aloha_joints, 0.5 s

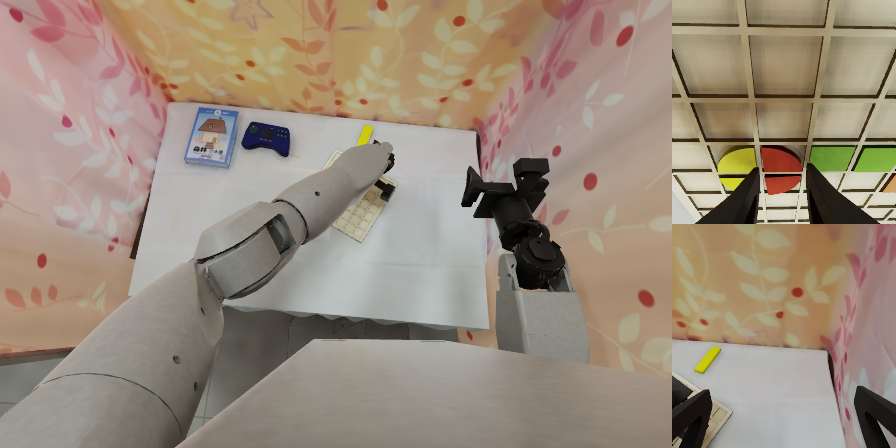R joints 31 -3 -3 126 -4 -27 0, 442 -248 351, 92 -1 -38, -1 -100 0, 89. L joints 34 5 -67 -43 -60 16 64, 559 10 23, 11 23 -97, -86 50 2, 28. Torso joints -70. Base. Head 0 74. Camera 159 59 942, 28 0 -96, 1 -100 0
[0.599, 0.082, -1.172, -0.756, -1.048, 0.288, 1.122, 0.31, 0.544, -0.053, -0.054, 2.198, -0.066, -0.477, 0.009, 0.99, -0.070, 0.000, 0.000, 0.000, 0.000, 1.287]

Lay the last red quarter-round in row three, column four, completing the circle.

[0.583, 0.204, -1.188, -1.085, -1.079, 0.391, 1.300, 0.76, 0.544, -0.053, -0.054, 2.198, -0.066, -0.477, 0.009, 0.99, -0.070, 0.000, 0.000, 0.000, 0.000, 1.285]
